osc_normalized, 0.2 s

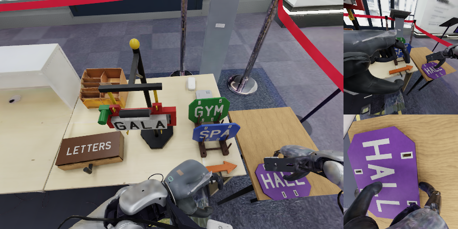R 387 -446 19, -27 2 -96, 96 -6 -27, 63, tips 72 72 133, 63 154 132, 38 110 68, 21 117 74, -1 120 70. L 276 -131 206, -23 -64 -74, -80 55 -23, 46, tips 55 -89 138, 44 -151 138, 17 -115 74, -1 -124 83, -22 -128 77. Camera 227 -36 638, 58 0 -82, -4 -100 -3

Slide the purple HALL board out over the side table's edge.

[-0.054, -0.002, 0.001, 0.000, 0.000, 0.000, -0.20, 0.000, 0.000, 0.000, 0.000, 0.000, 0.000, 0.000, 0.000, 0.000, 0.000, 0.000, 0.000, 0.000, 0.000, 0.000, 0.000, 0.000, 0.000, 0.000, 0.000, 0.000, 0.04, 0.000, 0.000, 0.000, 0.000, 0.000, 0.000, 0.000, 0.000, 0.000, 0.000, 0.000, 0.000, 0.000, 0.000, 0.000]
